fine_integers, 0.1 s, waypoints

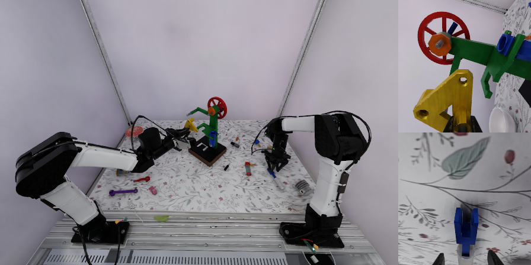R 278 -365 41, -32 0 -95, 20 -98 -7, 39. L 342 74 250, 74 -67 0, -18 -20 -96, 14. Camera -176 4 666, 77 2 -64, 1 -100 -2
27803,-36549,4067,-30468,-3291,4957,3856,34228,7405,25017,-10327,16862,-19039,1370

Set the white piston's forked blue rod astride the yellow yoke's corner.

28246,-36380,3110,-31179,-2960,4184,3954,34184,7437,24978,-10463,16834,-19078,0
